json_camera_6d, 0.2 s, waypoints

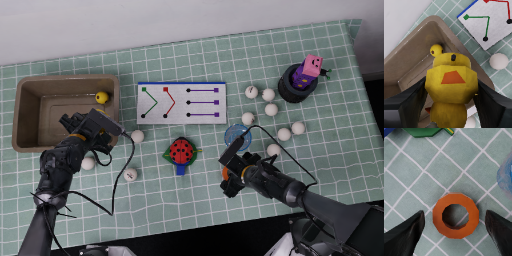R 124 133 959, -20 8 98, 63 -75 19, 76. L -260 -9 875, 3 -35 94, 78 60 19, 58. Camera 1002, 0 -23 -97
{"right": {"position": [0.124, 0.133, 0.959], "rotation": [-0.747, -0.658, -0.098, 0.635, -0.749, 0.191], "gripper": 0.076}, "left": {"position": [-0.260, -0.009, 0.875], "rotation": [0.626, -0.723, -0.290, 0.779, 0.597, 0.192], "gripper": 0.058}}

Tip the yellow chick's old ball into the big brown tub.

{"right": {"position": [0.129, 0.129, 0.936], "rotation": [-0.739, -0.667, -0.098, 0.644, -0.741, 0.190], "gripper": 0.077}, "left": {"position": [-0.231, 0.005, 0.850], "rotation": [0.564, -0.689, -0.454, 0.823, 0.517, 0.237], "gripper": 0.048}}
